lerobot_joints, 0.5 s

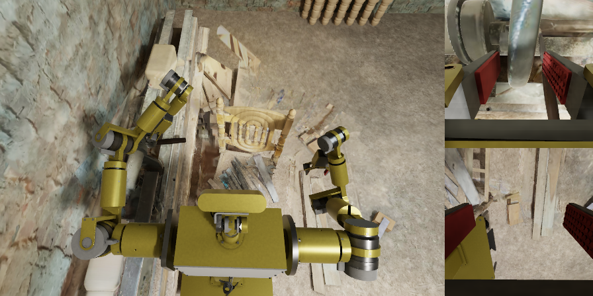R joints -58 84 -109 115 24 -143 -146, 409 -436 288, -1 -2 -100, -2 -100 2, 83. L joints -18 87 155 49 -47 -144 68, 497 372 478, -1 59 -81, 100 2 0, 45. Camera -151 12 1445, 52 2 -86, 3 -100 -1
{"right_j1.pos": -58.0, "right_j2.pos": 83.6, "right_j3.pos": -108.5, "right_j4.pos": 115.3, "right_j5.pos": 24.0, "right_j6.pos": -143.1, "right_j7.pos": -146.5, "right_grip.pos": 100, "left_j1.pos": -18.4, "left_j2.pos": 87.1, "left_j3.pos": 154.7, "left_j4.pos": 48.7, "left_j5.pos": -47.4, "left_j6.pos": -143.7, "left_j7.pos": 68.0, "left_grip.pos": 54}

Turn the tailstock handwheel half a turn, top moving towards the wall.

{"right_j1.pos": -58.0, "right_j2.pos": 83.6, "right_j3.pos": -108.5, "right_j4.pos": 115.3, "right_j5.pos": 24.0, "right_j6.pos": -143.1, "right_j7.pos": -146.5, "right_grip.pos": 100, "left_j1.pos": -16.2, "left_j2.pos": 90.5, "left_j3.pos": 155.1, "left_j4.pos": 48.0, "left_j5.pos": -41.9, "left_j6.pos": -144.2, "left_j7.pos": 69.4, "left_grip.pos": 57}
